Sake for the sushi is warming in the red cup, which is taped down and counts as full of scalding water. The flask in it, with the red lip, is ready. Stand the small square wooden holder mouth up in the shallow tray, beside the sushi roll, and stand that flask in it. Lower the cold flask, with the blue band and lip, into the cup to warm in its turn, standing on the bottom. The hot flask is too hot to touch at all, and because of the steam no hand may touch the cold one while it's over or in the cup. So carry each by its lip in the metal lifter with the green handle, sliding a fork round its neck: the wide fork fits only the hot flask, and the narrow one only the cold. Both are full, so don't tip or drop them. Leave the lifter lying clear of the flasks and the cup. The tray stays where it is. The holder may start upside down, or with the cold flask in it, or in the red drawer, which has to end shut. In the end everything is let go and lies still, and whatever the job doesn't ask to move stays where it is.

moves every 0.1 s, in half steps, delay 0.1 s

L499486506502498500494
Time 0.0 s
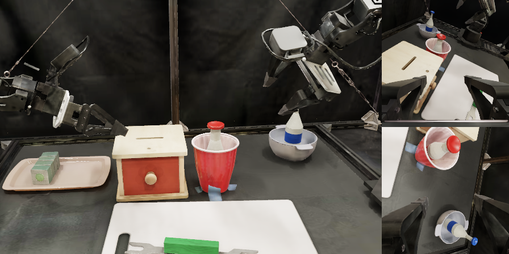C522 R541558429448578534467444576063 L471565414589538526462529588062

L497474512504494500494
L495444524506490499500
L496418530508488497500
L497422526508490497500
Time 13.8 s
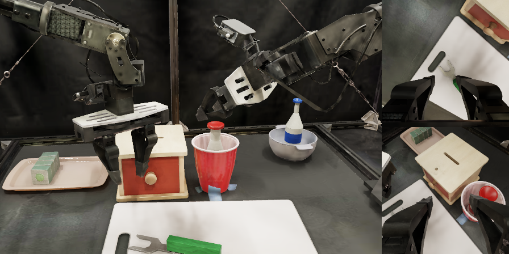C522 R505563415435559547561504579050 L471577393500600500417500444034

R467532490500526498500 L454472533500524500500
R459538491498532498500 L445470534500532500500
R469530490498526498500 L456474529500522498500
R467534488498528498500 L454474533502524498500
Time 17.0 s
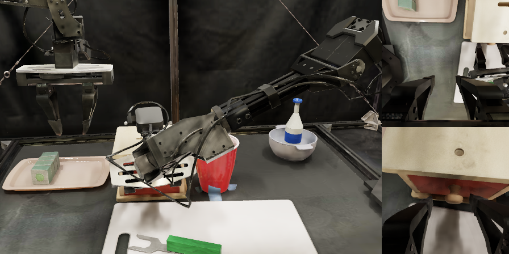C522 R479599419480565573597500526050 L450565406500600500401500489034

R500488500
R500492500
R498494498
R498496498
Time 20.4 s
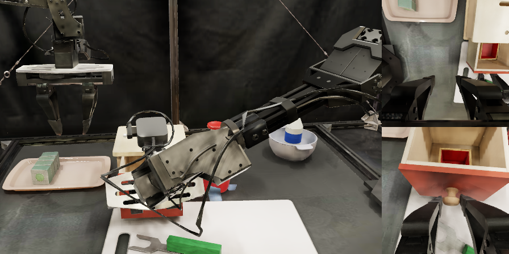C522 R483596396480566573597502525024 L450565406500600500401500489034

R504512480
R504512486
R503512490
R503512492
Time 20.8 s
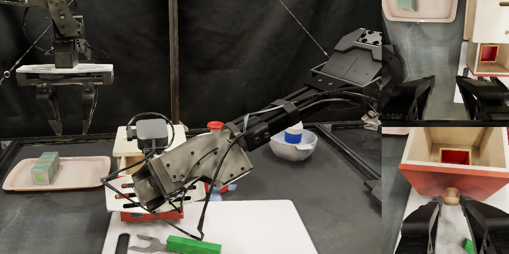C522 R483596395480566573597502526024 L450565406500600500401500489034

R503512492
R503510492
R503510494
R502508496
R500504500
hold
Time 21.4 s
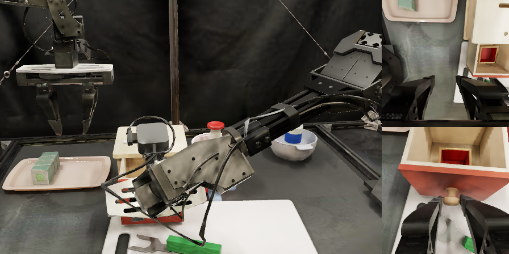C522 R483597394480565573597501526024 L450565406500600500401500489034

hold
hold
hold
L516504502498500498486
L530506504499500494486
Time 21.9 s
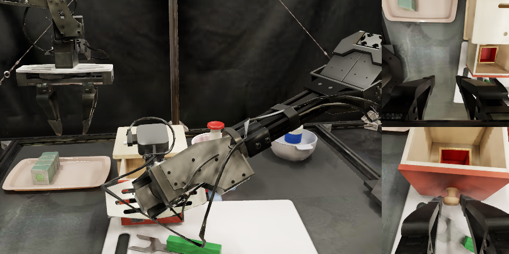C522 R483597394480565573597501526024 L450565406501600500401501489029

L555510511499498490492
L571512515500498486500
L569512515499498488500
L571514515500500486500
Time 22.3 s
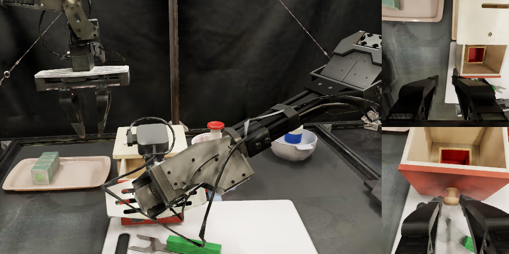C522 R483597394480565573597501526024 L461567407507600500401507488021

L574516517500500486500
L576516517500500484500
L574526519500498484500
L570536521500498484500
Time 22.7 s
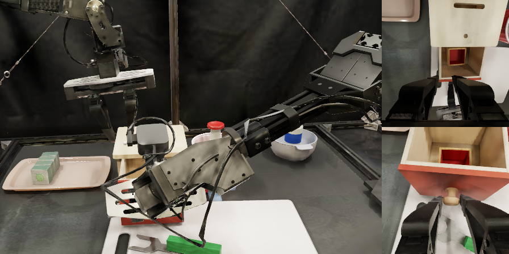C522 R483597394480565573597501526024 L473571410516599500402516488021

L552532517499498488500
L539534513499498492500
L531536510501500494500
L527538509501500494500
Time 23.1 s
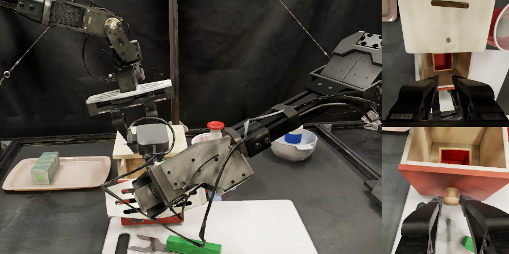C522 R483597394480565573597501526023 L481578412521598500403521488021

L515526506
L506524503
L500526500
L500528502
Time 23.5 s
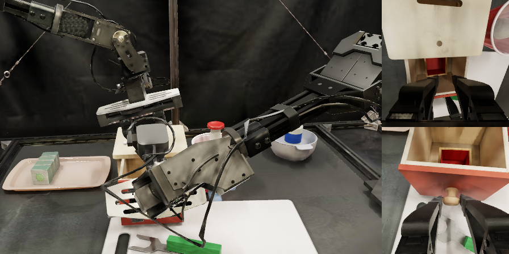C522 R483597394480565573597501526023 L485582413524597500404523488021

L498526500
L498522500
L496516500
L496516500
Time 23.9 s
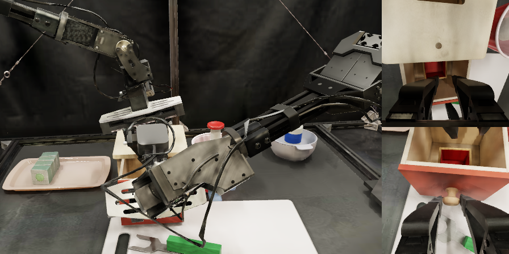C522 R483597394480565573597501526023 L485585413524597500404523488021

L496518500
L496518500
L494514497
L494508499
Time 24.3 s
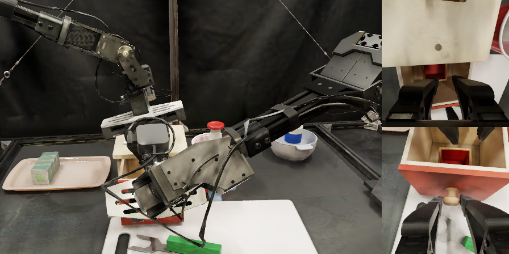C522 R483597394480565573597501526023 L486587413524597500404523488021

L494506497
L494504497
L494502497
L494504497
L494502499
hold
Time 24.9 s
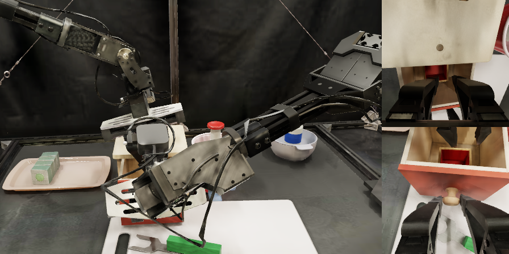C522 R483597394480565573597501526023 L485588413523597500403523487021

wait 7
L502502500
L504508500
L506518499
L506530499
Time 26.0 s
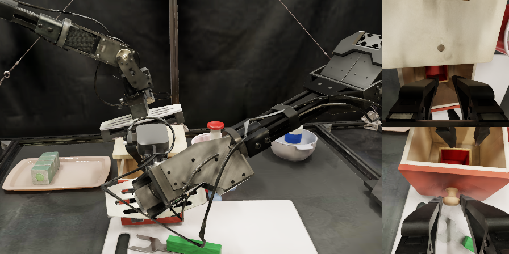C522 R483597394480565573597501526023 L485588413524597500404524487021

L506542497
L508544497
L507534495
L504530497
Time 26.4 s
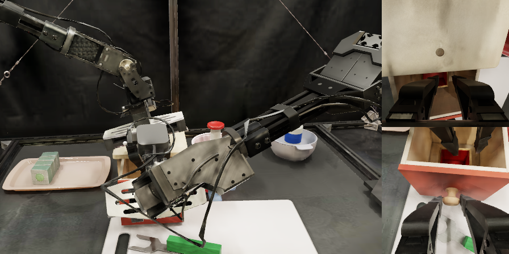C522 R483597394480565573597501526023 L486593414524597500404524487021

L505530495
L505528495
L505528495
L505528495
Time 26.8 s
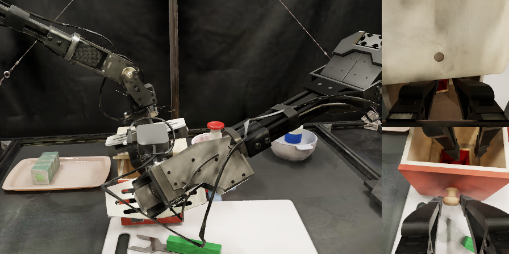C522 R483597394480565573597501526023 L487597414524597500404524487021

L503528492
L503524492
L503522492
L503516492
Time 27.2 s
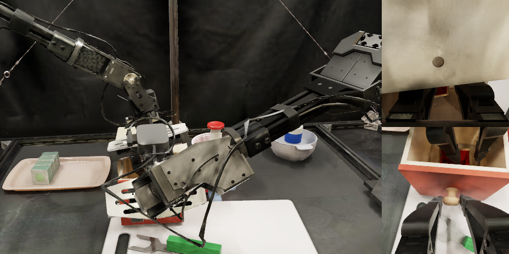C522 R483597394480565573597501526023 L488599414524597500404524487021

L501514492
L501512492
L501510492
L501508494500502502480
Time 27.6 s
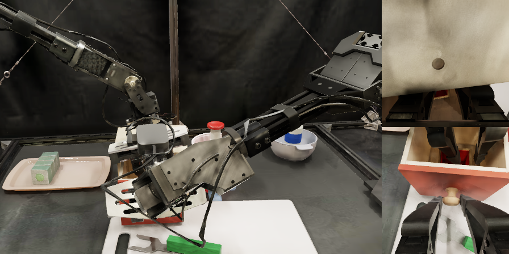C522 R483597394480565573597501526023 L488600414523597500404523487015

L500504496500502500480
L502502496500500500491
L500502498500500500495
L500502498500500500495
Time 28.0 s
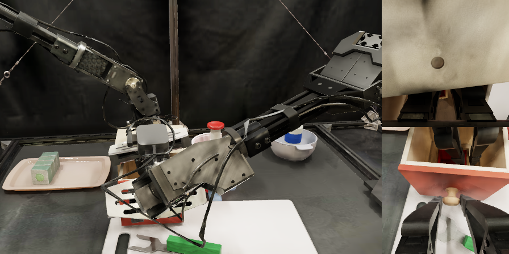C522 R483597394480565573597501526024 L488600413523597500403523487006

L500502498500500500495
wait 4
L498494500
L498488500
L496468501
L496450503
L497422506500500500495
L501404508502500500496
L503420508
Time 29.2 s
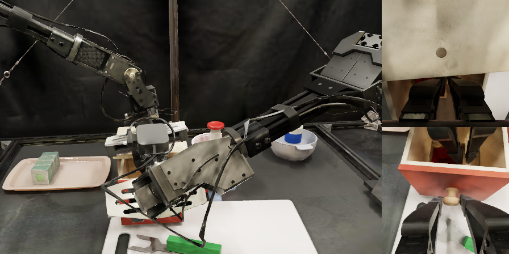C522 R483597394480565573597501526024 L486593412520598498403519488004

L503416508
L503406506500498498497
R502504498 L503406506
L501402508502498498497
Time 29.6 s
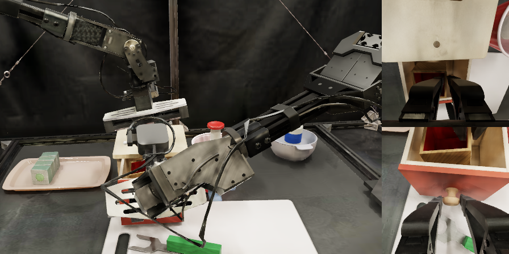C522 R483597394480565573597501526024 L485582413518598498402517488004

L497400512
L499420510
L481440526500500496497
L462450544
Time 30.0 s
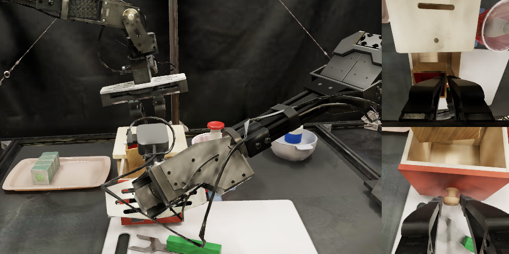C522 R483597394480565573597501526024 L484572413516599498402516489004

R501502504 L444460560500498498497
R501502508 L435472567
R499500512 L430486564
R501498512 L452488543
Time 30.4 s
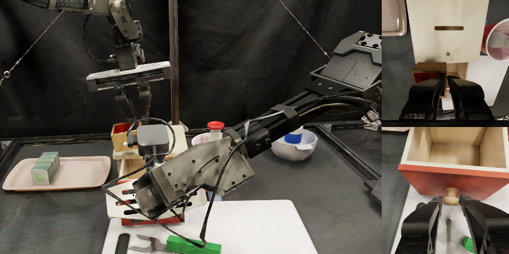C522 R483597394479565573597501526024 L475569422516599498402516490004

R499500524 L452490543502498500497
R495498538 L446490546
R494498548 L433492556
R494498552 L428502562500498500497
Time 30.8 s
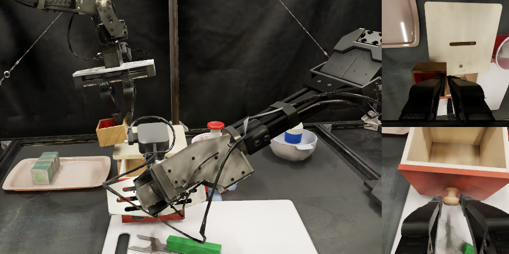C522 R483597399479565573597501526024 L465570431515599498402515491004

R493498554 L430512558
R493498554 L435516554
R493498554 L439524551
R493498554 L442532547502498498497
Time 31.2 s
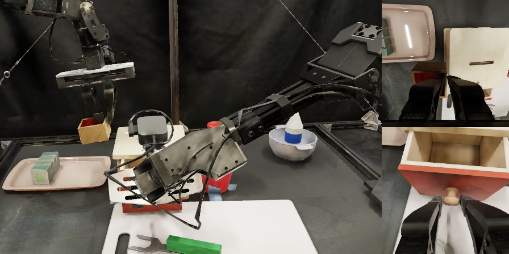C522 R481597407480565573597502525024 L454575439515599497401515491004

R493498554 L442538547
R497500538 L460522533
R496498534 L462528532500498500497
R496498532 L460540531
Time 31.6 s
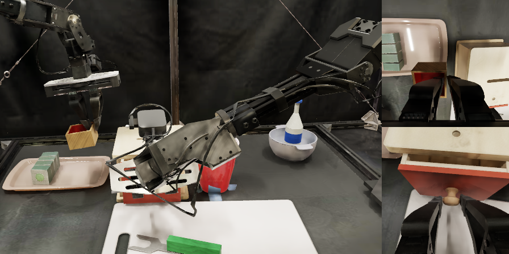C522 R481597413480565573597502525024 L447581445515599498401515492004

R496498536 L455548535
R497498528 L466532528
R497498522 L480530518
R500498516 L489532511
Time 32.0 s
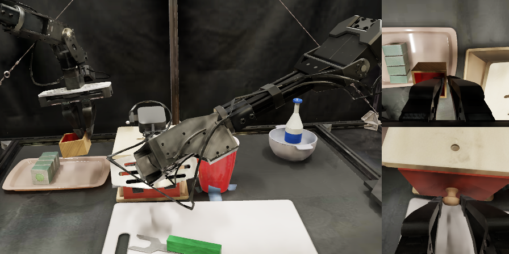C522 R480597417480565573597502525023 L442588448515599498401515492004

R498498516 L489534511
R498498516 L489528511
R498498514 L489524511
R499498512 L489518509
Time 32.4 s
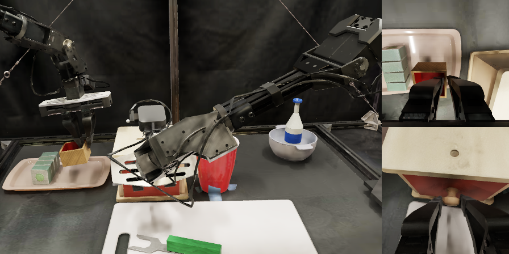C522 R480597418480565573597502525023 L442593449515599498401515492004

R499498510 L491516507
R499498510 L493514505
R499498510 L495514505
R499498510 L493516507
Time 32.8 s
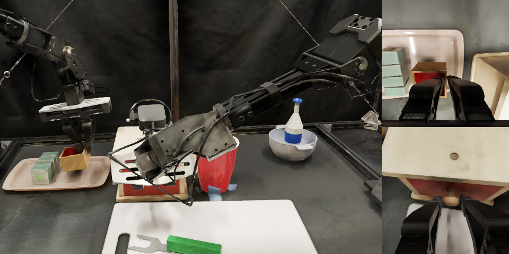C522 R480597419480565573597502525023 L441596449515599498401515492004

R499498508 L493510505
R499498508 L493504505
R501498508 L493500505
R501500508 L493500505
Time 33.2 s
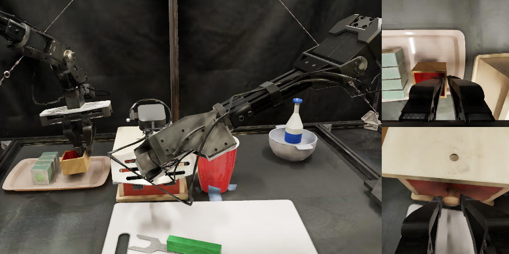C522 R480597419480565573597502525023 L441597449515599498401515492004

R501498508 L493498505
R501498506 L495498505
R500498504 L498498504
R501500506
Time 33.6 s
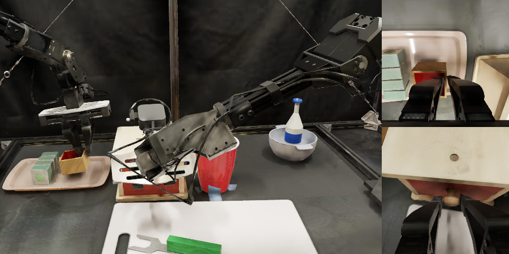C522 R480597419479565573597502526023 L440597449515599498401515491004

R501500504
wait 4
R500498502500500498527 L500500502500500504497
R500498502500500498527 L500504502501502506497
R498500498500502502520 L500510502501500512497
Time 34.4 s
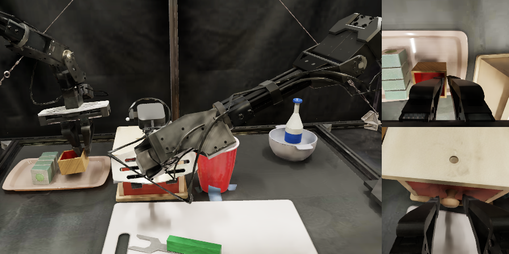C522 R480597421480565573597500526048 L440598450512599497401512491004

R499500494 L500516500500500516497
R500494486 L502518496498502516497
R500488480 L504518497498502514497
R504474464498496502500 L504516499499502510497
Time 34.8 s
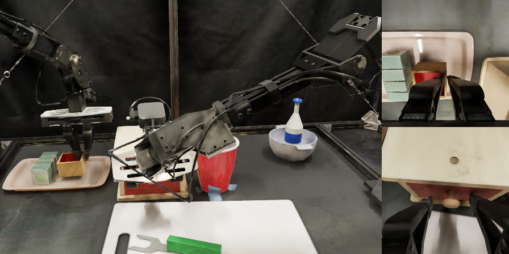C522 R481596421481565574597501524050 L439601449504600496400503491004

R508464449498494502500 L506514499
R516468433496482500500 L506510501
R523482426497472496500 L506506501
R527496427495462493500 L506502501
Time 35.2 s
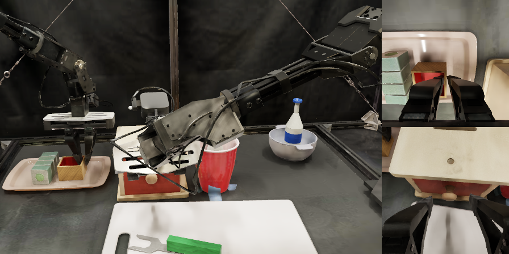C522 R482590414476566571595502531050 L439603449502600495400502492004

R531504429495458493500 L506502501
R533508431495454491500 L506502501502500500517
R535510432495452491500 L504502500502500500517
R535512432495454491500 L504500499502500500513
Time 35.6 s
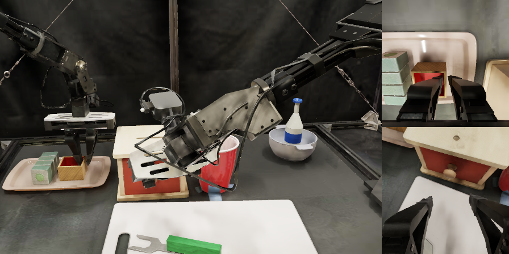C522 R488589404460569560583500556050 L440603450502600496400502492019

R535514432495454493500
R537514432495454493500
R537516432495452491500
R539516432497454492500 L498490498
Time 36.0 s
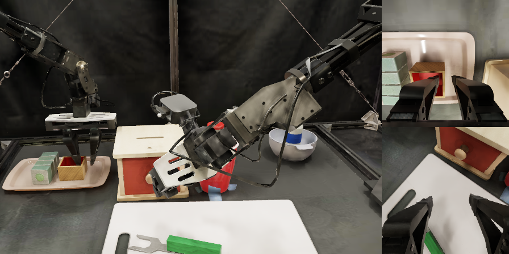C522 R492588396449572547568501573050 L440603449502600497400502492020

R539516432495454491500 L498480498
R539518432495454491500 L498456498
R541520430495454491500 L502432500
R540522434495458491500 L500418486502506498500
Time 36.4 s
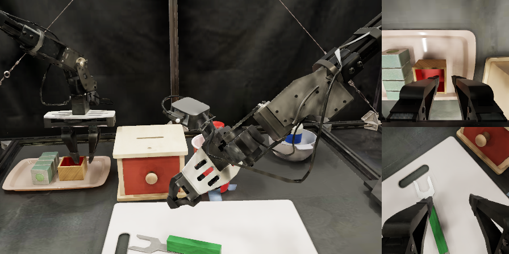C522 R498588385440574529544501590050 L439596448501600495400501492020

R538522436495460491500 L493416471502510498500
R530522453497472492500 L495438473502510498500
R524522465497482492500 L492448463502512498500
R522522470499486494500 L490450448502518498500
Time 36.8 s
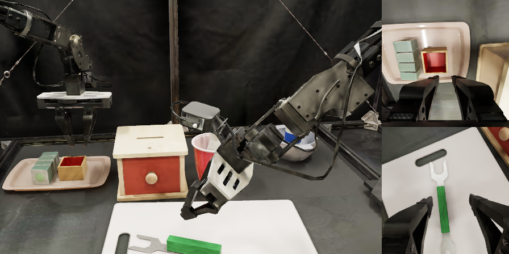C522 R501588380437576519531502595050 L439587444502600496400501496020

R520522472499488494500 L485452440502520498500
R517522474499490494500 L484460432502522500500
R515522480499492494500 L483468425502522502500
R514522484499496494500 L485472424502522502500
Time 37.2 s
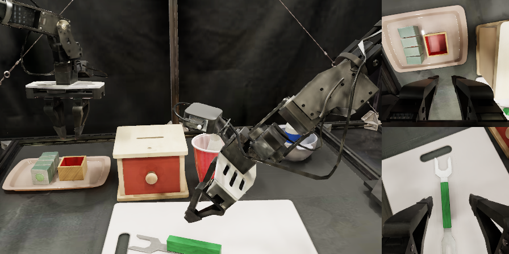C522 R502588379437576516528503596050 L438579433502600498400502508020

R514524486501496494500 L485476422500524502500
R514524486501496494500 L486480420500524502500
R512522485501496494500 L485480422500522502500
R510522487 L486482420500522502500
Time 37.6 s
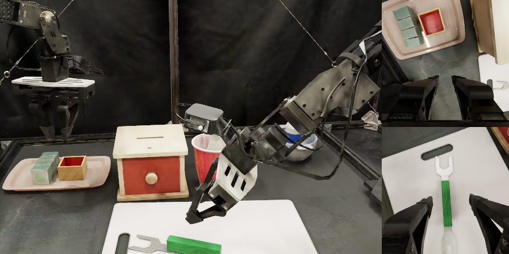C522 R502588378437577515527503596050 L437574419502600498403502522020

R507518493 L486482420500522502500
R504514499 L487484422500522502500
R502510498 L488492450500514502500
R500506500 L489494458500512502500
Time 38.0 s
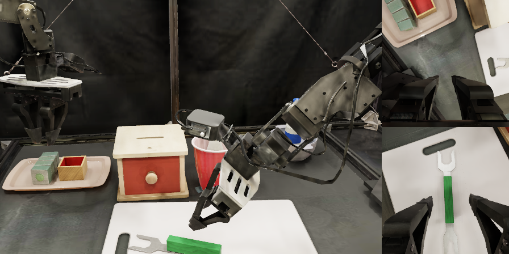C522 R503590377439578515526502597050 L436570406502600499406503535020

L489494460500510504500
L491494457501512504500
L491496461500510504500
L492498471500508504500
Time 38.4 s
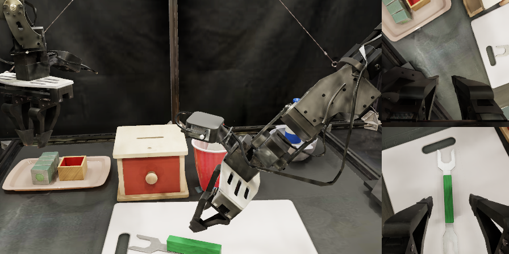C522 R503590377439578515526502597050 L435568400502600499409502540020

L491500477500506504500
L492500481500506504500
L492502483500506504500
L494502483
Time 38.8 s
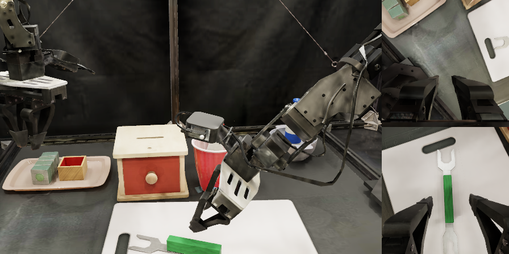C522 R503590377439578515526502597050 L435567396502600499410502544020

L494502483500504504500
L494502487
L495504493
L496506498
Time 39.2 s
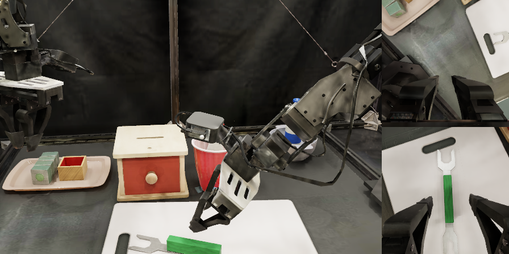C522 R503590377439578515526501597050 L435566394502600499411502545020

L496506500
L496506500
L496506500
L496506500
L498504500
L498504500
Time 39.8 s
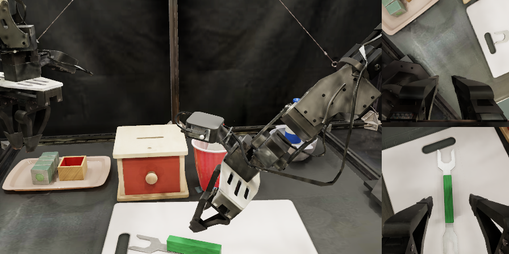C522 R503590377439578515526501597050 L434567393501600499411501545020

hold
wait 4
R498504502
R496510501
R492528503
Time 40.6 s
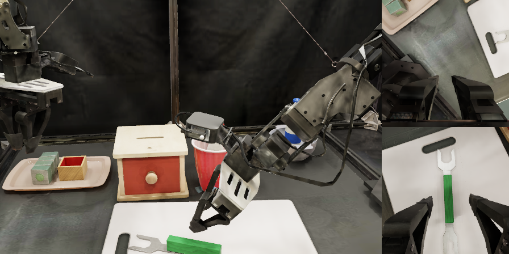C522 R503591377439578515525501597050 L434567394500600499411501545020

R488538503
R489544505
R493542507
R497538510
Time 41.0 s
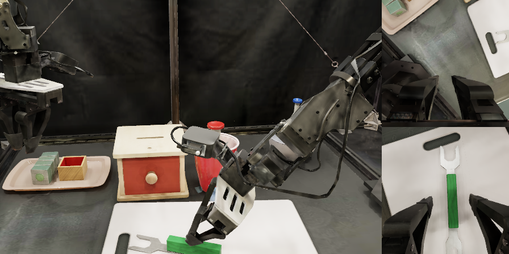C522 R501597376438577514525502597050 L434567394500600499411501545020

R501534510
R503532512
R504530513
R504528515
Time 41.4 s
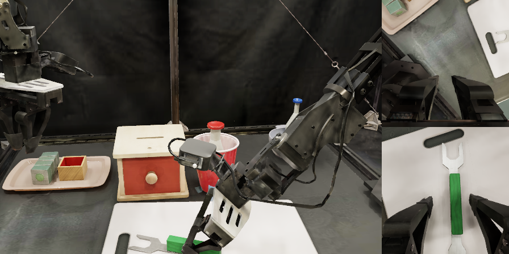C522 R500601375438577514525502597050 L434567394500600499411501545020

R506526513
R506526513
R504524513
R506520513
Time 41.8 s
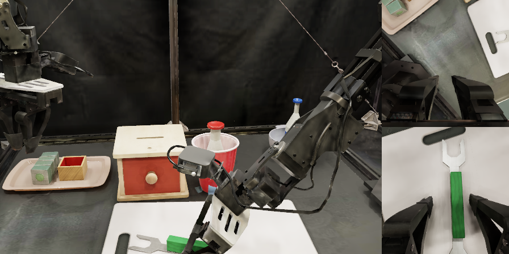C522 R500605375438577514524502597050 L434567394500600499411501545020

R506512513
R506508513
R506508513
R506508513
R506508513
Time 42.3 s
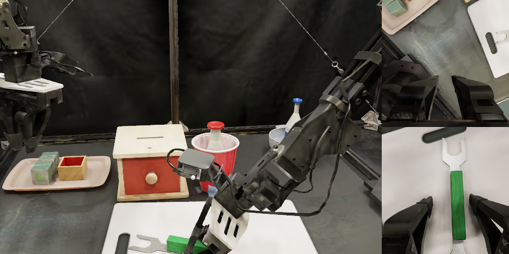C522 R500605376438577514525502597050 L434567394500600499411500545020

R507506511
R503502508
R501502504
hold
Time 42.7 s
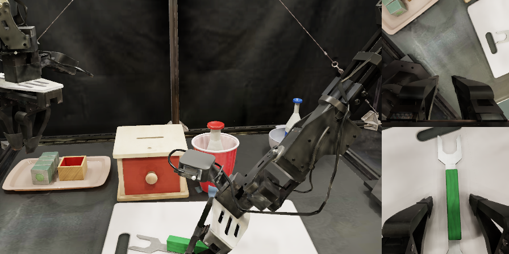C522 R501606377439578515526501597050 L434567394500600499411500545020

hold
hold
R500500500500500500460
R500498500500500502460
